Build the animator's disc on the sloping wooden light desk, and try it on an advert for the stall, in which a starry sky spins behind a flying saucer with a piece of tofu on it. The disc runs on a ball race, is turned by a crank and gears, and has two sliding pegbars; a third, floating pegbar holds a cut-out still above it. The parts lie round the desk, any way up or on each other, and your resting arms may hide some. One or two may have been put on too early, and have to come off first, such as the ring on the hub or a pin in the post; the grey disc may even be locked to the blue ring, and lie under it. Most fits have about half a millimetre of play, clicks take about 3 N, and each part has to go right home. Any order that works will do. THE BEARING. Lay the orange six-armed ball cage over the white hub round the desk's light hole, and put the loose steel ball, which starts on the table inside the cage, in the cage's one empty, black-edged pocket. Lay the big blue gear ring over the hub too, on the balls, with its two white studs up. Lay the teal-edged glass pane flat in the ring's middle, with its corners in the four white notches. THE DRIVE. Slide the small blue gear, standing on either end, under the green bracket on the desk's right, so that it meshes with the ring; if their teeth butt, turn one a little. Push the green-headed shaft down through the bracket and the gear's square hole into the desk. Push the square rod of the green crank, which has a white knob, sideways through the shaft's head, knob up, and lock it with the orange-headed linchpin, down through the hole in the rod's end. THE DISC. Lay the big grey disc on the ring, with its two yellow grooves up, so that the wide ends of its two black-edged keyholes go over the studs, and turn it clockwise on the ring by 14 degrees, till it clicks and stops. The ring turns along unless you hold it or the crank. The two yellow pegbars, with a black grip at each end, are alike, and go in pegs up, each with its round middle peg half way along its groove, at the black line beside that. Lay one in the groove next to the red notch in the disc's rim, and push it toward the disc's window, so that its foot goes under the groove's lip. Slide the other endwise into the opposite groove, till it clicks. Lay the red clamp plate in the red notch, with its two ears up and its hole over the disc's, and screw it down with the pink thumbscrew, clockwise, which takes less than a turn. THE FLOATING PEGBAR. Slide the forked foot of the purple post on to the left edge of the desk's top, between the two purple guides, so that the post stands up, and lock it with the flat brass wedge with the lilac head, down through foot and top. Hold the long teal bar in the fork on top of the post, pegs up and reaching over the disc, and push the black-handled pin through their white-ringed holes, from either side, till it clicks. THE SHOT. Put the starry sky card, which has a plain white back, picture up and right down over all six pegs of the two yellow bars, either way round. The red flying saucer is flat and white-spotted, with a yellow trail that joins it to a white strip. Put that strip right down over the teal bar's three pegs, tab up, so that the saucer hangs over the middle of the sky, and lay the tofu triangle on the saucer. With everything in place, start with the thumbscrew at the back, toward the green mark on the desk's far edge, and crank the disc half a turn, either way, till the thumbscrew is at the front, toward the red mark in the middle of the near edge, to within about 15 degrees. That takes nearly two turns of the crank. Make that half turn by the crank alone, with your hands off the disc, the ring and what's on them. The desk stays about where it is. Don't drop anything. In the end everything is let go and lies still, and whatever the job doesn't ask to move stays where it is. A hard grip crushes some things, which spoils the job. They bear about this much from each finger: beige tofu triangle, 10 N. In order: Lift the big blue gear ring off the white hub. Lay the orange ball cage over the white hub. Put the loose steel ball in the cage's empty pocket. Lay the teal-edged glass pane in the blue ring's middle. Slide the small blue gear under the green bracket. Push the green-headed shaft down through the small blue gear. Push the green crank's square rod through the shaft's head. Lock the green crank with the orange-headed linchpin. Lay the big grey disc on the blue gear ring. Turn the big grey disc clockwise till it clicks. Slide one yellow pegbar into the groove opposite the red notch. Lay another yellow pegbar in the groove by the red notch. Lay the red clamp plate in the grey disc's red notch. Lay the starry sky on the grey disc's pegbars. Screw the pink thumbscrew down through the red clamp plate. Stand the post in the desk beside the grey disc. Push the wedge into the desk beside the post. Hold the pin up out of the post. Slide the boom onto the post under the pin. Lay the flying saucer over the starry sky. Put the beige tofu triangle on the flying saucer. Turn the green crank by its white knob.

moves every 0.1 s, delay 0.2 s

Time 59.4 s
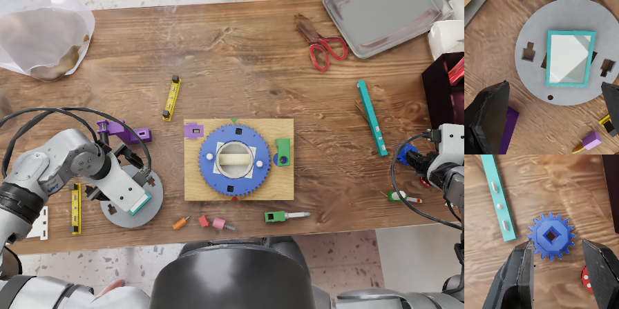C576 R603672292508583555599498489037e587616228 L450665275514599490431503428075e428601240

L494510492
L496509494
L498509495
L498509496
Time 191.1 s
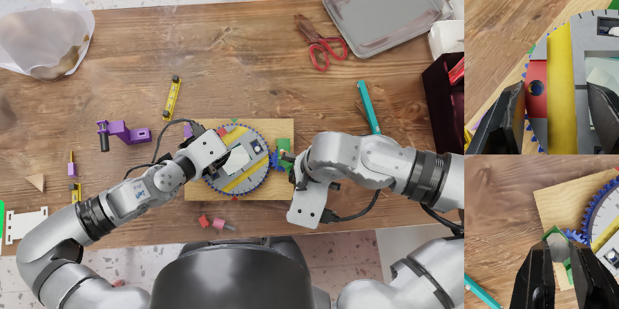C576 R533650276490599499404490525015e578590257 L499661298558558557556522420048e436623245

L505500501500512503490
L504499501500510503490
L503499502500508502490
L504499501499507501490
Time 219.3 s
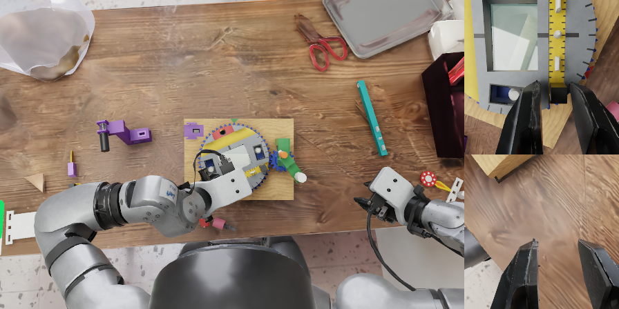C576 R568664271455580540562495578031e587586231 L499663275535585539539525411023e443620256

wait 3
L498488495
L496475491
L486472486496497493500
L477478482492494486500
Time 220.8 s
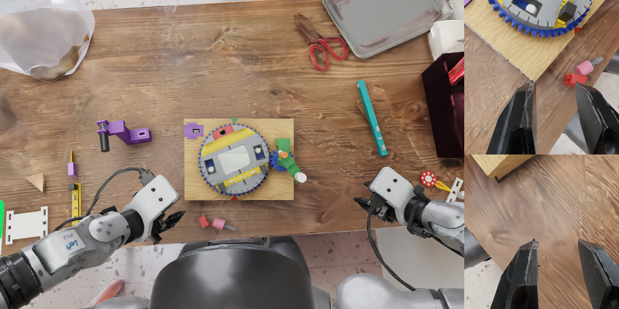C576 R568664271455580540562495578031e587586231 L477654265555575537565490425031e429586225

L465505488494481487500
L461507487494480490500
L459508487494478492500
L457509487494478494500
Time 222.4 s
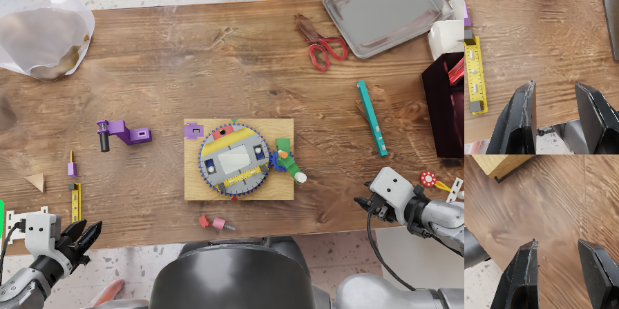C576 R568664271455580540562495578031e587586231 L435661256521572566597476494031e430583223

L471514485491492512500
L472515487491493511500
L476513487492495510500
L480513489493496508500
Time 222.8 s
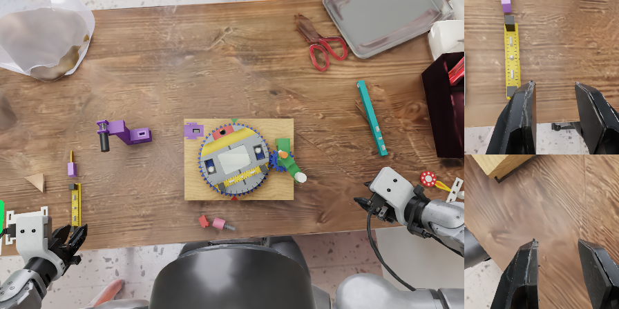C576 R568664271455580540562495578031e587586231 L425665254505578562599489506031e430585223

L482512490493497508500
L484513490493498507500
L488508491495499505500
L492508492496500503500
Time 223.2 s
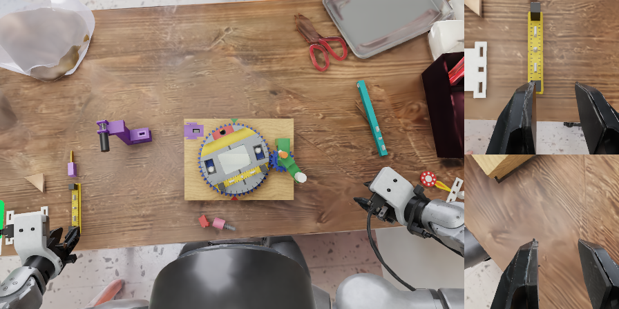C576 R568664271455580540562495578031e587586231 L420669254497581558599496511031e429587223

L493508493496501503500
L494508493496501503500
L494507492496500503500
L494507492497500502500
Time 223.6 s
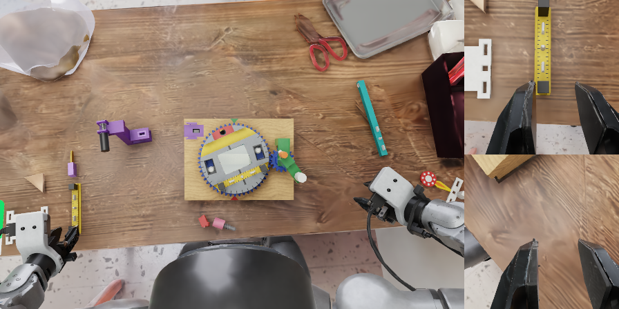C576 R568664271455580540562495578031e587586231 L420672254496582557599498511031e428589222

L494507493497500502500
L494507493497501503500
L494505493496501503500
L495503492496501502500
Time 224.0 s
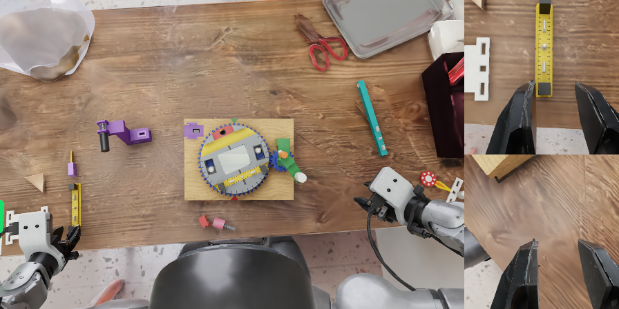C576 R568664271455580540562495578031e587586231 L419674255495582557599498512031e427591222

L495502491497501502500
L495501491497500502500
L495501491497500502500
L495502489496500502500
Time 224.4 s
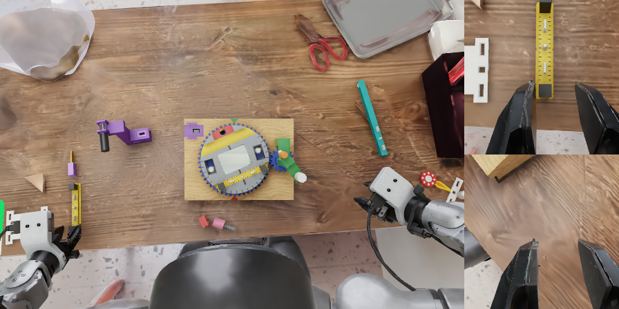C576 R568664271455580540562495578031e587586231 L419674255495582557599498511031e427591222

L496501492497500502500
L497501495
L498500497
L499500498
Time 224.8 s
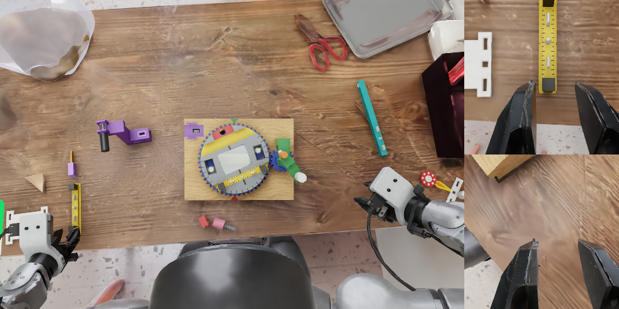C576 R568664271455580540562495578031e587586231 L418674253494583555599500511031e427591222

hold
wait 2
L499505502
L499509503
L499511504
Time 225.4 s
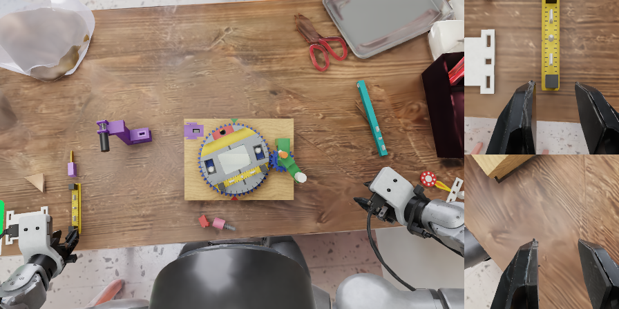C576 R568664271455580540562495578031e587586231 L418675253494584555599500511031e427591222

L499509505
L499507505
L500505504
L501505504
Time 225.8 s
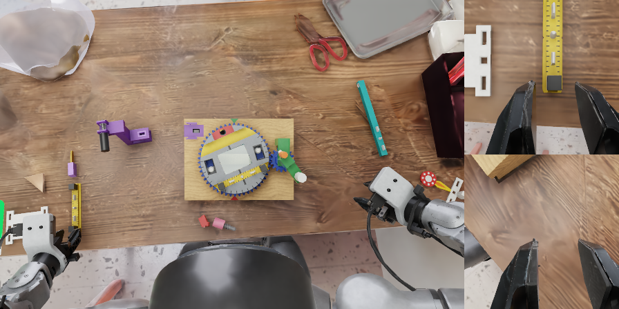C576 R568664271455580540562495578031e587586231 L418678253493584554599501511031e426594222

L501505505
L501506505
L500506505
L501504504
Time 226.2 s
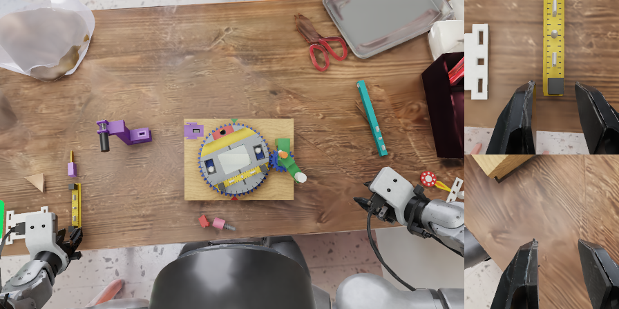C576 R568664271455580540562495578031e587586231 L418680254493584554599501511031e426596222

L500501503
L501500503
L501500503
L501500503
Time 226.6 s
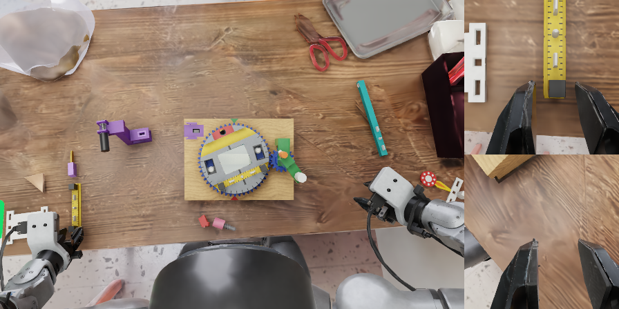C576 R568664271455580540562495578031e587586231 L417681254493584554599501511031e426597222

L501500503501501499468
L501500502501501499468
L501500502501500499484
L501500501501500500489
L501500501500500500489
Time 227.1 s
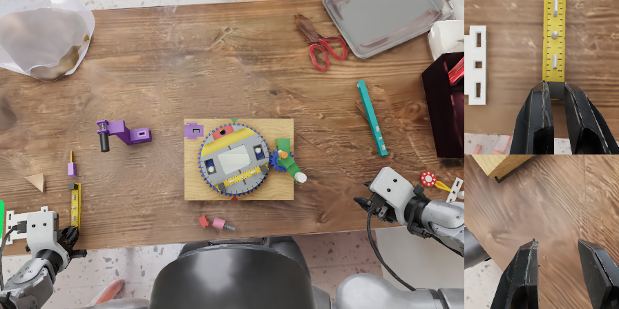C576 R568664271455580540562495578031e587586231 L417681254494584555599500511012e426597222

L501500500500500500489
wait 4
L502488501500501500490
L505475502501503501490
L521467508503510503490
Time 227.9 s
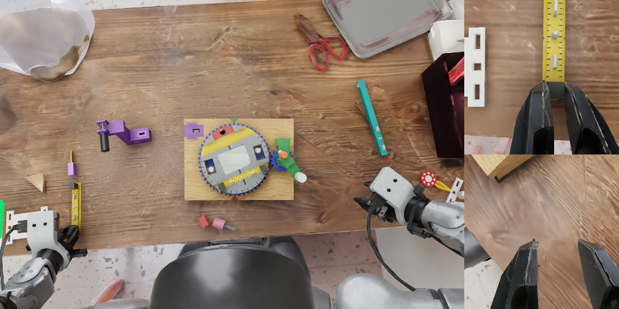C576 R568664271455580540562495578031e587586231 L418680255494583555599501511012e426595222

L537465515505516504490
L543471517505519504490
L542476518506518504490
L533484514504515503490
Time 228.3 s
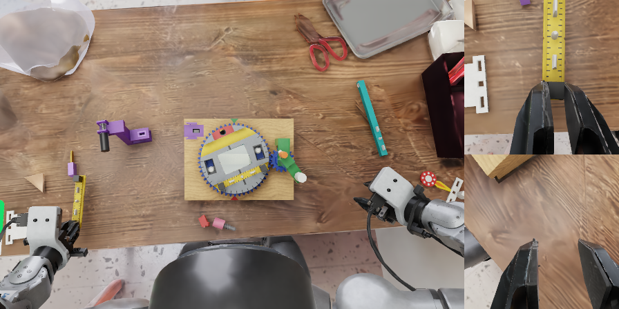C576 R568664271455580540562495578031e587586231 L426668259498581559600506495012e429587223

L533485514504515503490
L534484516505516504490
L531486514504514504490
L532486514505515504490
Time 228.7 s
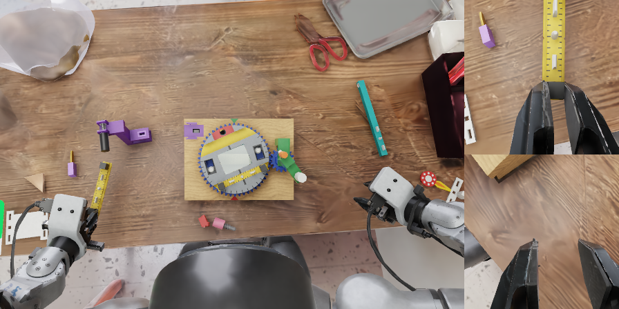C576 R568664271455580540562495578031e587586231 L437662264505578563597512478012e431582223

L534486515505516505490
L531487514505515504490
L532487514504515504490
L534486516505516505490
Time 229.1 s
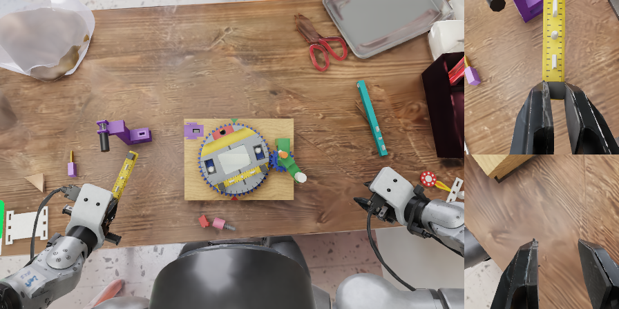C576 R568664271455580540562495578031e587586231 L448658269512575565591518462012e432581223

L531488514505514504490
L533489514505515504490
L535488516505517505490
L531488515505515504490
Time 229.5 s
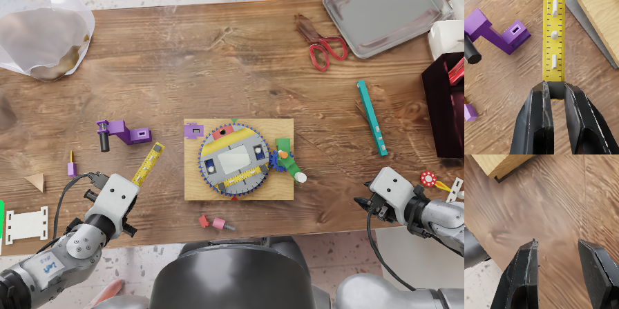C576 R568664271455580540562495578031e587586231 L458655273519573565582524448012e431583223

L530489515505514505490
L533489516505516505490
L528489514505514505490
L525491514505514507490
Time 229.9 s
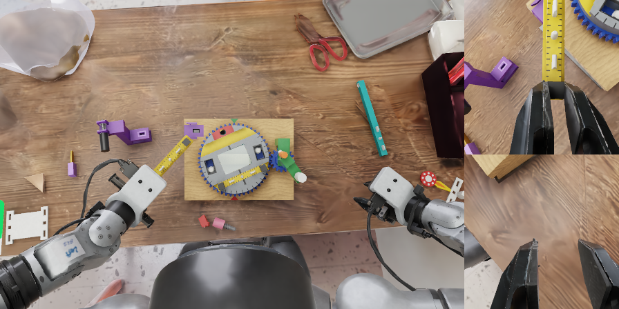C576 R568664271455580540562495578031e587586231 L471652279530570565570530435012e428593226

L529493515505515507490
L525494512504513505490
L518500510502510507490
L518501511503510506490
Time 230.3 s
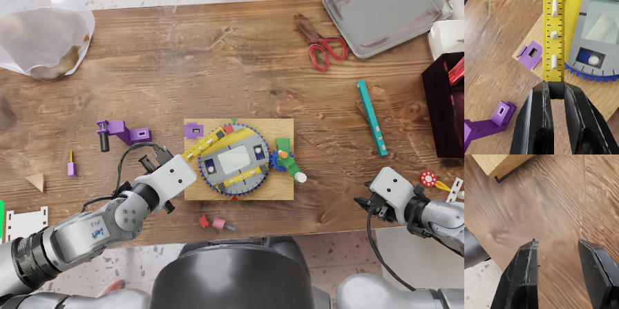C576 R568664271455580540562495578031e587586231 L482649284538568562555537425012e427608234

L518498512504509504490
L511502511504507504490
L511501511504506502490
L512499512504506501490
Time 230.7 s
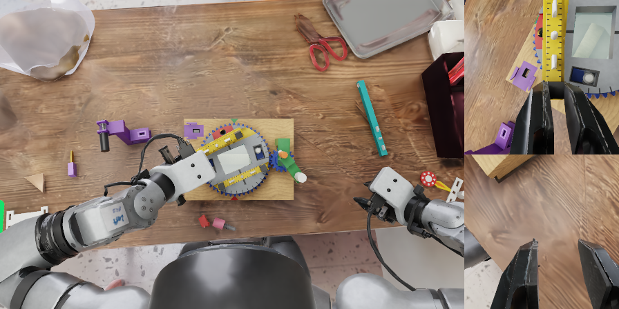C576 R568664271455580540562495578031e587586231 L488651287541570558544541420012e430613242

L509497509504504501490
L506498508504502500490
L504499507503501500490
L504498507503501499490
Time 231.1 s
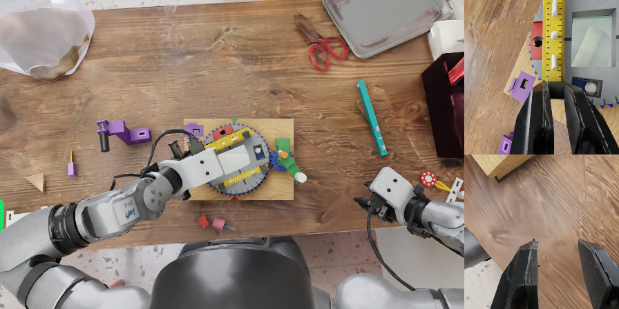C576 R568664271455580540562495578031e587586231 L490653289542570557540542419012e432615245

L504498506503501499490
L505497507504501498490
L505498506503501498490
L505497506503501498490
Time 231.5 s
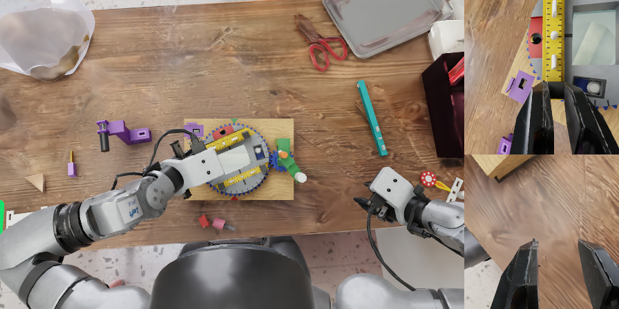C576 R568664271455580540562495578031e587586231 L490655290541571557539543419012e433616245

L505495505503501498490
L505493505504501498490
L505492504504501498490
L505492504503501499490
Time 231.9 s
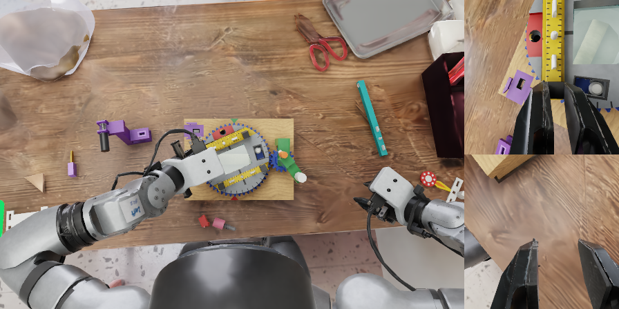C576 R568664271455580540562495578031e587586231 L490656290542571557540543419012e433617245

L505491504503501499490
L504491504503501499490
L503493503502501498490
L503495502
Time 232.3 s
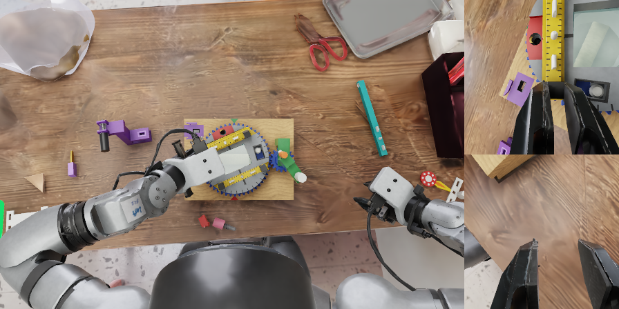C576 R568664271455580540562495578031e587586231 L490656291542570558539544419012e433617245

L502496502
L500498502
hold
hold
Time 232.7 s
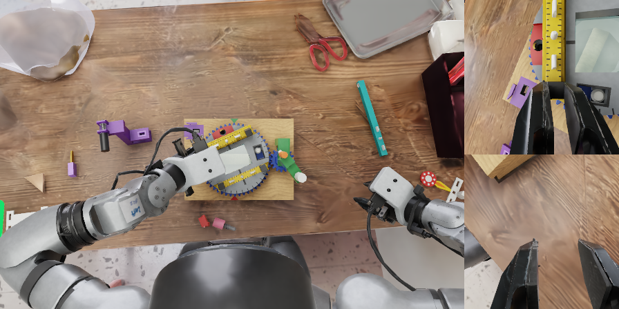C576 R568664271455580540562495578031e587586231 L491654291544569558539544419012e433617245

hold
hold
hold
L499503501
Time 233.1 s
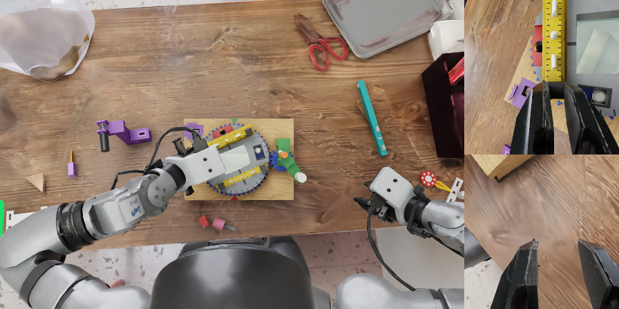C576 R568664271455580540562495578031e587586231 L491654291544568559539544419012e433617245

L500504501
L500506501499500501490
L500505500
L501506500498500501490
L501505501
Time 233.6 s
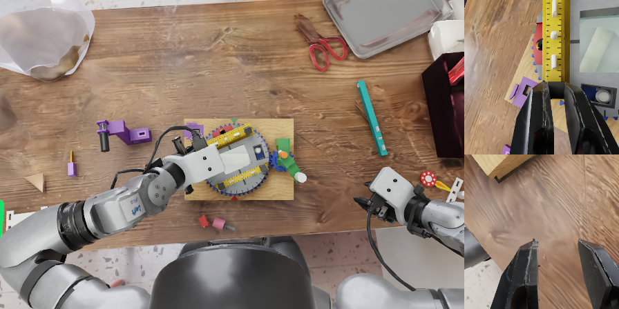C576 R568664271455580540562495578031e587586231 L491656292543569558539544419012e433617245

L500505501
L500503500
hold
hold
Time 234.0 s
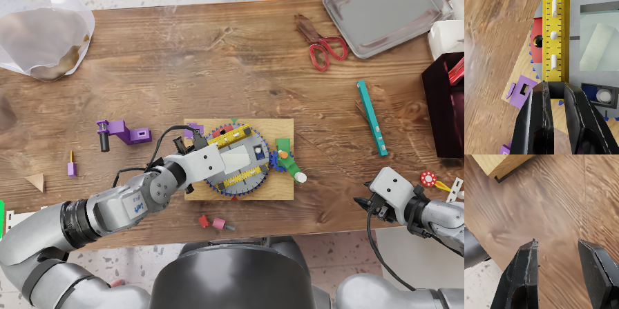C576 R568664271455580540562495578031e587586231 L491657292542569558539544419012e433618246

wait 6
L500500499499501501490
hold
hold
hold
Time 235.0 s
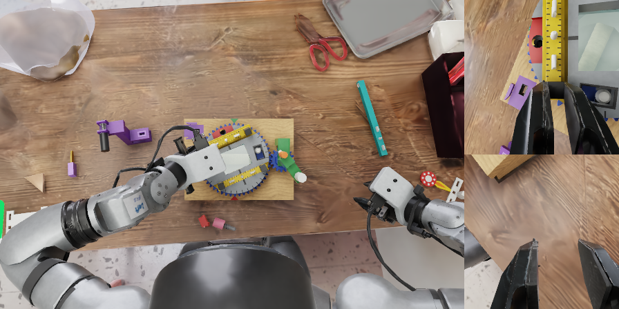C576 R568664271455580540562495578031e587586231 L491657292542570557538543418012e434618246

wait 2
L501500499
L501501498
L501502498
L501502499
L501502499
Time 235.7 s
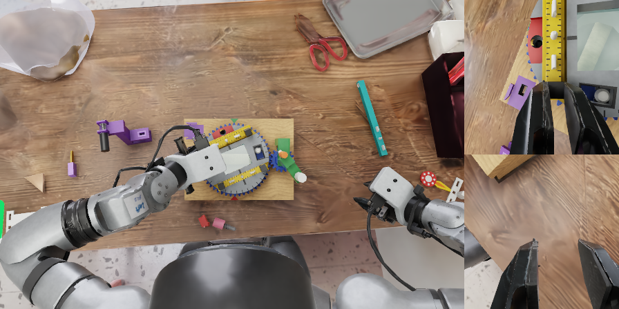C576 R568664271455580540562495578031e587586231 L491657292542570557538543418012e434618246

L501502499
L500503499
L500503500
L500502501
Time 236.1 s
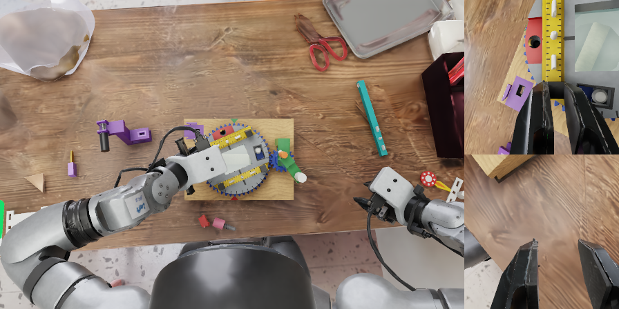C576 R568664271455580540562495578031e587586231 L491658291543571556538543418012e434618246

L500502501
L500502501500499499490
L500502501499499498490
L499502501497500498490
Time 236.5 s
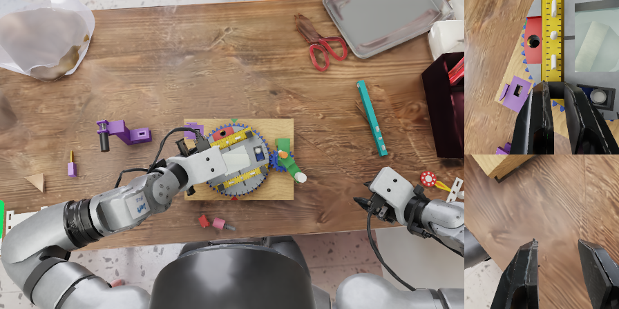C576 R568664271455580540562495578031e587586231 L491658291543571556538542418012e434618246

L499502500496500498490
L499501500495500498490
L498501500495500498490
L498501501494500498490
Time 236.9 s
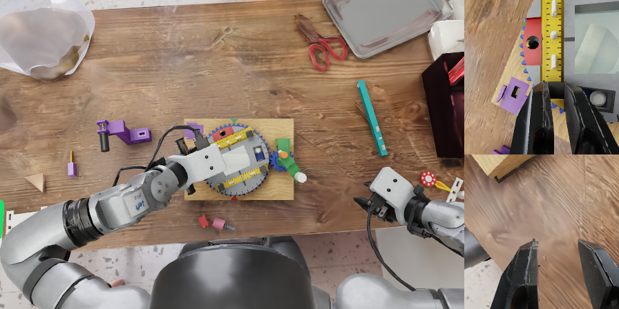C576 R568664271455580540562495578031e587586231 L492659291545571554539539416012e434618246

L498501501494500498490
L498501501494500498490
L498501501495500498490
L498501501495500498490
